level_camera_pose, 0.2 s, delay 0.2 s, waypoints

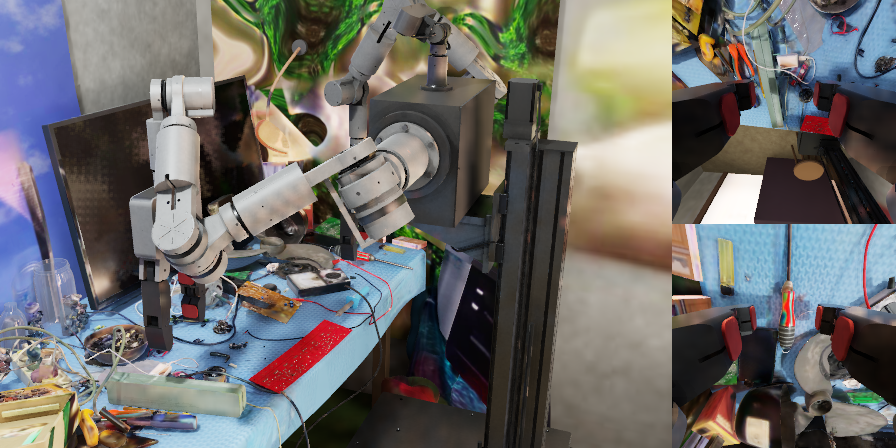R 60 827 2079, 0 100 0, -37 0 -93, 106. L -307 715 1377, 1 100 -2, 37 1 93, 106. Camera 866, 0 34 94, 100 0 0
R515707770500600500463500407106 L423679594501600498537501593106

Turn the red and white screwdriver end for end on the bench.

R515709770500600500461500408106
